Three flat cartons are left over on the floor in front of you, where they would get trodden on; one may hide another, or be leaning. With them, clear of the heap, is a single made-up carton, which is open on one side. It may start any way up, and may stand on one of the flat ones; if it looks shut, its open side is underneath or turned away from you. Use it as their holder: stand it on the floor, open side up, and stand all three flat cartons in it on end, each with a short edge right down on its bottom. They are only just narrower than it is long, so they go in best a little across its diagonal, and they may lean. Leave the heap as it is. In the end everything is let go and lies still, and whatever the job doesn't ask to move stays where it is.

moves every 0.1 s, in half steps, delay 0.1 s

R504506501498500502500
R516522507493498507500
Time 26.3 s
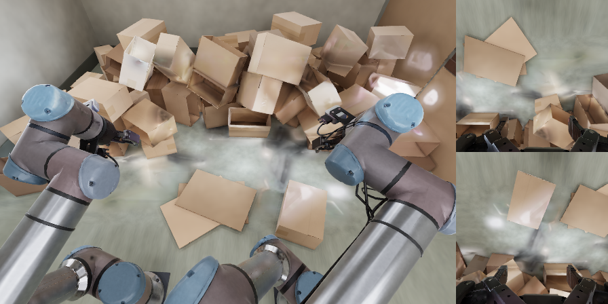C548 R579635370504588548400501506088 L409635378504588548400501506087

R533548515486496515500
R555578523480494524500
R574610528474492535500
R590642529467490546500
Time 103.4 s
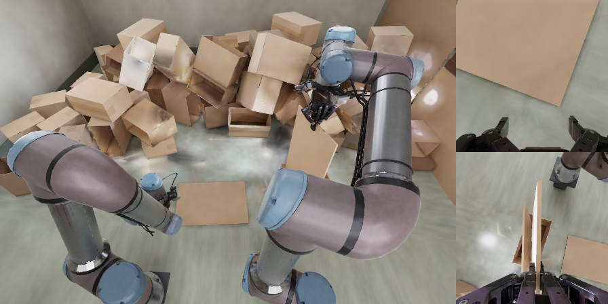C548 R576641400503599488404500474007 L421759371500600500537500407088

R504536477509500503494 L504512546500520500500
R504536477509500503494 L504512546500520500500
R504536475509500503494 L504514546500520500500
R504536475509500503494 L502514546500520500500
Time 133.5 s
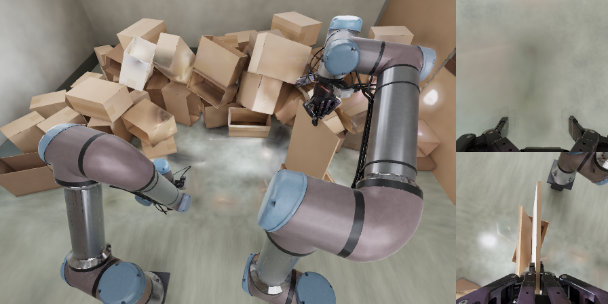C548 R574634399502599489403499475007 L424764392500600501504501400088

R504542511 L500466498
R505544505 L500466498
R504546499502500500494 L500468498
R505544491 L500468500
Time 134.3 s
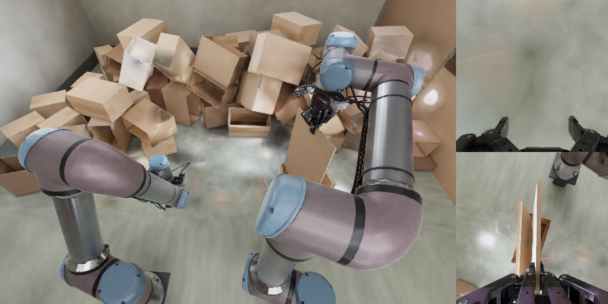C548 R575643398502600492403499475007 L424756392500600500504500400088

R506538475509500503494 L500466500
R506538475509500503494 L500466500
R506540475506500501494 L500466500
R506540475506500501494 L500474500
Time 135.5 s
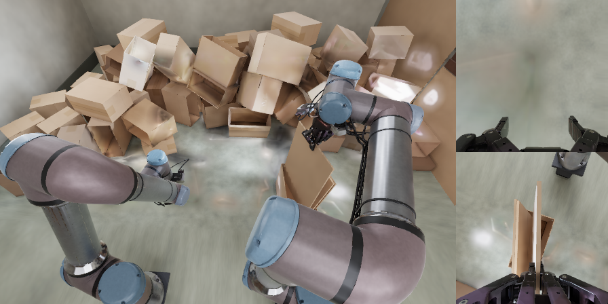C548 R577657391499600500403499475007 L424750392500600500504500400088

R502550500498500502494
R502550500
R502546500
R502548500
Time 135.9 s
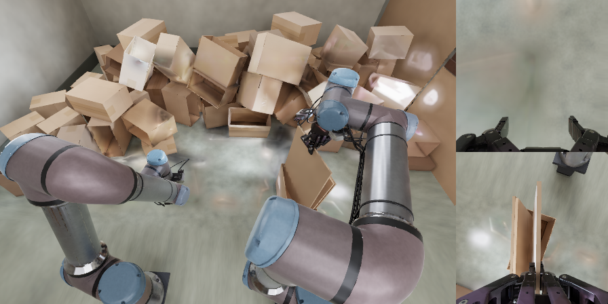C548 R577663391499600500403499475007 L424750392500600501504501400088

R504546499
R504546499
R502544500500500502494
R502542500
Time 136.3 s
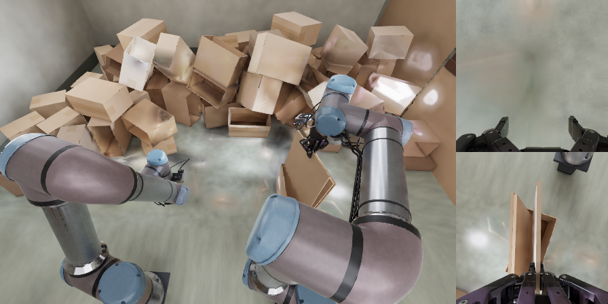C548 R577669391498600499403498475007 L424750392500600501504501400088

R502538500
R502534500
R502532500
R502528500498500502494
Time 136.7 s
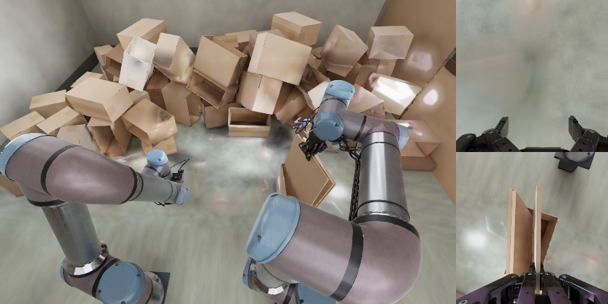C548 R577672391498600500403498475007 L424750392500600501504501400088

R502526500
R502524500
R502522500
R502520500
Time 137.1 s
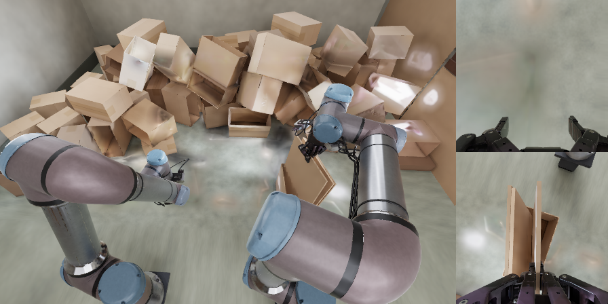C548 R578675391497600499403497475007 L424750392500600501504501400088

R502518500
R502516500
R502514500
R502514500
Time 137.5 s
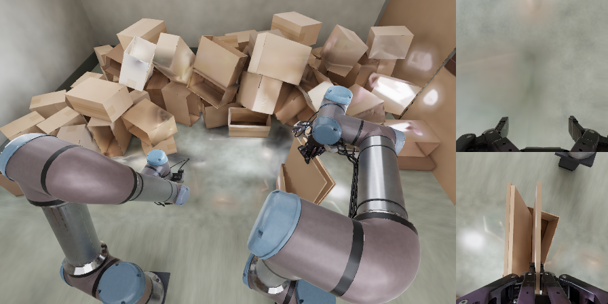C548 R578677391497600499403497475007 L424750392500600501504501400088

R502512500
R500512500
R500512500
R500512498
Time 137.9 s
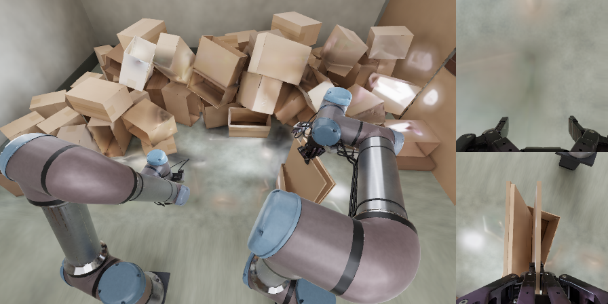C548 R578678391497600499403497475007 L424750392500600501504501400088

R500512498
R500512498
R502512500
R502512500
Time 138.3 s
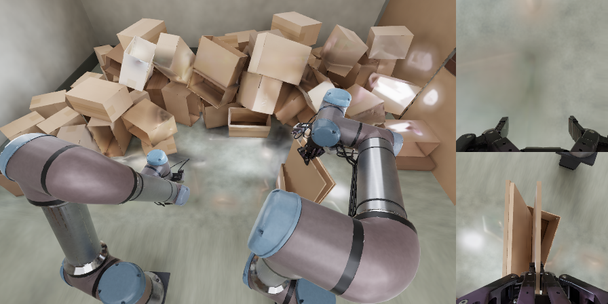C548 R578679391497600499403497475007 L424750392500600501504501400088

R502512500
R502512500
R502510500
R500508498
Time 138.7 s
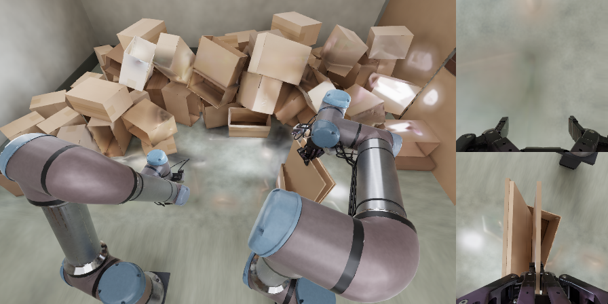C548 R578680391497600499403497475007 L424750392500600501504501400088

R500506498
R500504498
hold
hold
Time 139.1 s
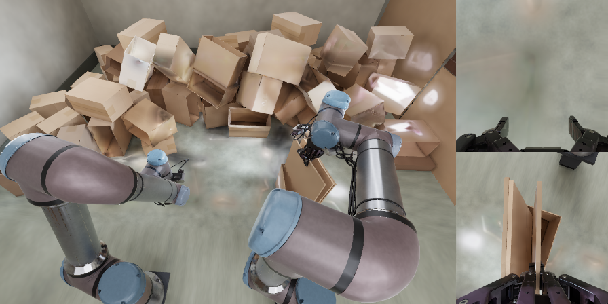C548 R578681391497600499403497475007 L424750392500600501504501400088

hold
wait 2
R502496502500500502514
R504494501500500502511
R507474503500500502512
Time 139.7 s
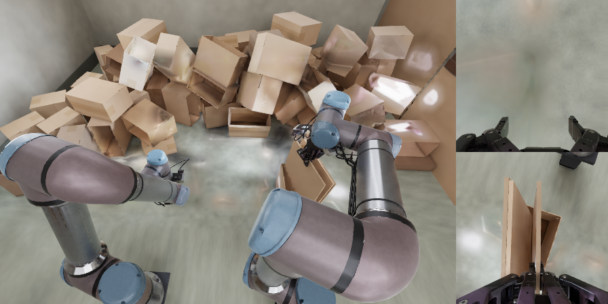C548 R578681391497600499403497475007 L424750392500600501504501400088

R507452503500500500512
R509410503500500500516
R507374503500500500505
R507344503500500500526
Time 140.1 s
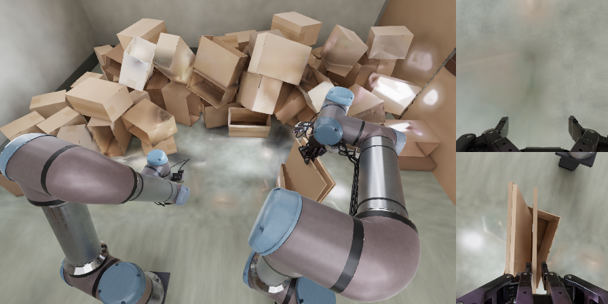C548 R579674391496600499403496475018 L424750392500600501504501400088

R506324501500500500526
R506314501500500500540
R504354499500500500540
R504354499500500500540
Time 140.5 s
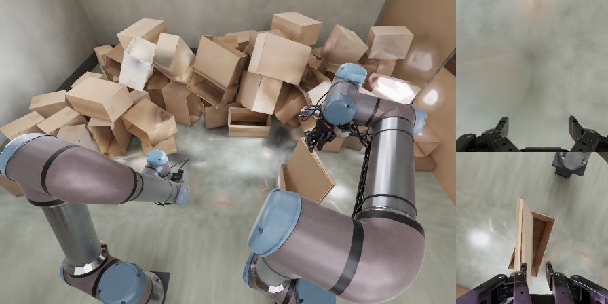C548 R580654392496600499403496475044 L424750392500600501504501400088

R502398500500500500540
R502428500500500500537
R500458500500500500525
R500478500500500500520
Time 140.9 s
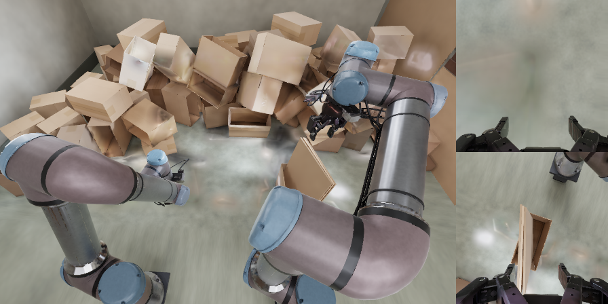C548 R580642392496600499403496475077 L424750392500600501504501400088

R500488500500500500511
R500494500
hold
hold
